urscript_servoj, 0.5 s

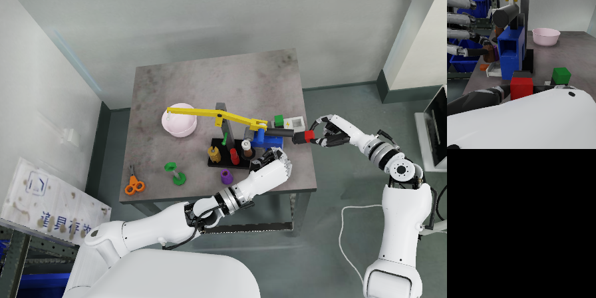R joints -49 -26 3 -58 8 -9 55, 580 -211 97, -4 98 -18, 100 4 3, 24, tips -39 127 189, -45 170 207, -50 121 152, -70 125 143, -91 130 136. L joints -59 16 -72 -94 -116 2 -14, 514 -111 97, 87 -18 -45, -8 -97 22, 20, tips 22 100 201, 22 157 213, 33 118 159, 55 122 155, 77 127 151. Camera 123 -129 908, 44 18 -88, 9 -98 -15
servoj([-0.8583, -0.4599, 0.0553, -1.0169, 0.1330, -0.1642, 0.9543]) # right
rq_move(191) # right
set_thumb([-0.039, 0.127, 0.189]) # right
set_index([-0.045, 0.170, 0.207]) # right
set_middle([-0.050, 0.121, 0.152]) # right
set_ring([-0.070, 0.125, 0.143]) # right
set_little([-0.091, 0.130, 0.136]) # right
servoj([-1.0260, 0.2742, -1.2482, -1.6474, -2.0255, 0.0336, -0.2420]) # left
rq_move(204) # left
set_thumb([0.022, 0.100, 0.201]) # left
set_index([0.022, 0.157, 0.213]) # left
set_middle([0.033, 0.118, 0.159]) # left
set_ring([0.055, 0.122, 0.155]) # left
set_little([0.077, 0.127, 0.151]) # left

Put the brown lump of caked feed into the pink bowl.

servoj([-0.9802, -0.4727, 0.1877, -1.0576, 0.3081, -0.1061, 0.9534]) # right
rq_move(255) # right
servoj([-0.9104, 0.3768, -1.2354, -1.9972, -1.9816, -0.0193, -0.5370]) # left
rq_move(255) # left
